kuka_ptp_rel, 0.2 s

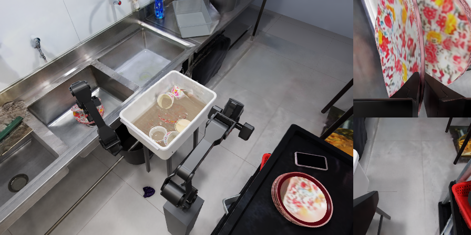R joints 0 69 74 -45 0 0, 350 -234 284, 76 -1 -65, -1 -100 0, 86. L joints 74 123 48 21 0 94, 115 641 -80, 16 56 -81, -29 -76 -58, 1. Camera -224 -353 1062, 46 34 -82, 60 -80 0

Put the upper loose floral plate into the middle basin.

L: PTP_REL {A1 0.00, A2 -0.17, A3 -0.20, A4 0.06, A5 0.10, A6 -0.06}
L: GRIP(0.0)
